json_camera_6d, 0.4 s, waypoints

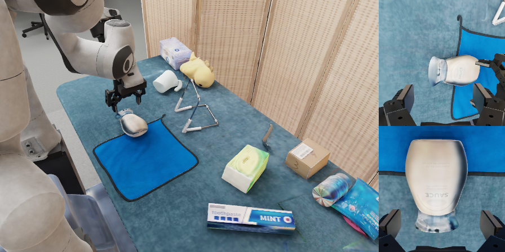R -236 -75 988, -10 67 73, -82 37 -45, 85. L -297 -250 1027, 30 90 30, 60 7 -80, 64. Camera 698, 0 -76 -65
{"right": {"position": [-0.236, -0.075, 0.988], "rotation": [0.571, 0.641, -0.514, -0.816, 0.369, -0.446], "gripper": 0.085}, "left": {"position": [-0.297, -0.250, 1.027], "rotation": [0.741, -0.425, 0.521, 0.599, 0.066, -0.798], "gripper": 0.064}}

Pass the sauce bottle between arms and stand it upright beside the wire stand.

{"right": {"position": [-0.240, -0.072, 1.016], "rotation": [0.569, 0.650, -0.504, -0.816, 0.373, -0.441], "gripper": 0.085}, "left": {"position": [-0.297, -0.257, 1.021], "rotation": [0.693, -0.436, 0.575, 0.628, -0.026, -0.778], "gripper": 0.064}}
